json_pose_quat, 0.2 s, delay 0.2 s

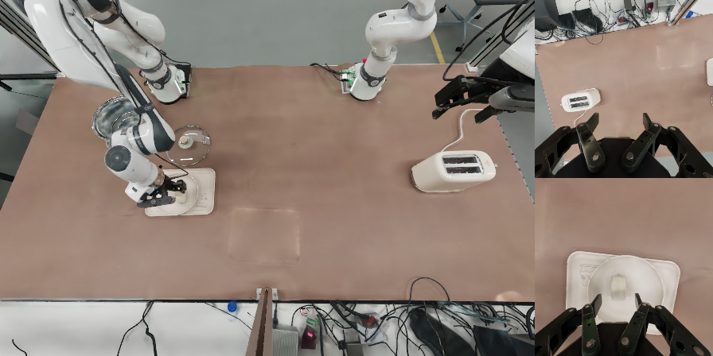R 584 -385 79, -1 0 -100, 19 -98 0, 66. L 533 448 515, 3 1 -100, -13 -99 -1, 84. Camera 827 29 935, -34 -2 -94, 0 100 -2
{"right": {"position": [0.584, -0.385, 0.079], "rotation": [0.000, -0.995, -0.095, 0.004], "gripper": 0.066}, "left": {"position": [0.533, 0.448, 0.515], "rotation": [0.005, -0.998, 0.063, -0.015], "gripper": 0.084}}

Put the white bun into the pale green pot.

{"right": {"position": [0.586, -0.381, 0.039], "rotation": [0.000, -0.995, -0.100, 0.000]}}
